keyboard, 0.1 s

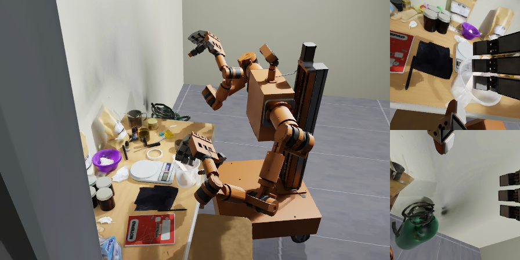R -10 807 2036, -77 64 -5, -23 -36 -90, 114, tips -129 -30 147, -227 -162 111, -203 -195 109, -175 -220 96. L 3 1074 1245, -38 90 -22, -81 -21 55, 49, tips -133 60 129, -144 116 129, -119 142 127, -93 165 116. Camera 1223, 0 56 83, 100 0 0

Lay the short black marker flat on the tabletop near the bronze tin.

L> r4 w1 z41 thumb 0 -3 2 index -12 10 -4 middle -12 10 -4 ring -11 11 -4
